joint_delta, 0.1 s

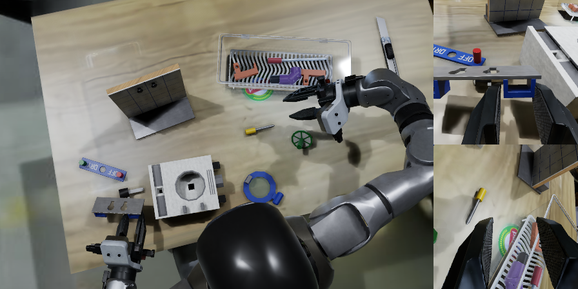R joints -12 -85 35 26 36 -71 48, 222 -214 105, 32 81 -48, 77 7 63, 36. L joints 37 20 22 -37 -24 14 -46, 180 166 56, 80 -51 -32, -50 -86 13, 24. Camera 100 19 931, 15 -8 -99, -46 -89 0

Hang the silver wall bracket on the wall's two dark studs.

R523503487467476512437501 L452535526521435549478476
